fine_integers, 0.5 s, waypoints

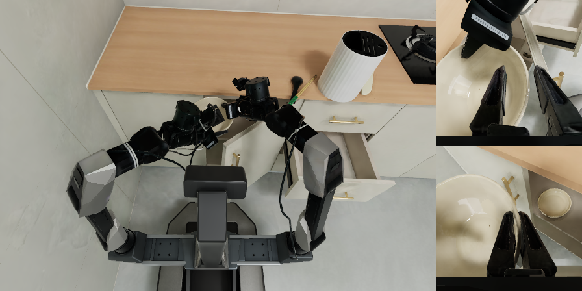R 390 -41 234, 60 61 -51, 58 -78 -25, 9. L 281 -27 252, 54 -71 -45, -84 -45 -30, 33. Camera -165 0 836, 54 -2 -84, 0 -100 3
38975,-4064,23444,-22857,-5848,-11525,919,28122,-2707,25231,19678,-14475,14515,3307

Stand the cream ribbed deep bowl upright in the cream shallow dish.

38976,-4057,23447,-22865,-5844,-11508,0,29000,-3487,22587,19614,-14652,14754,3402
